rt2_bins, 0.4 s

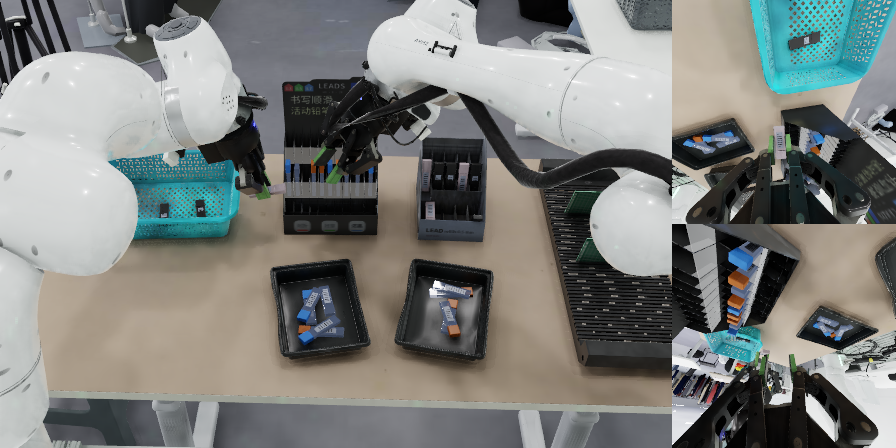R 589 93 181, -10 53 -84, -85 -49 -21, 33. L 592 205 134, 17 -26 -95, 99 3 17, 15. Camera -405 53 968, 74 2 -68, 3 -100 0

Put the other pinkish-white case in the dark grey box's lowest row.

0 128 128 128 128 128 128 153 118 105 132 97 118 167 255
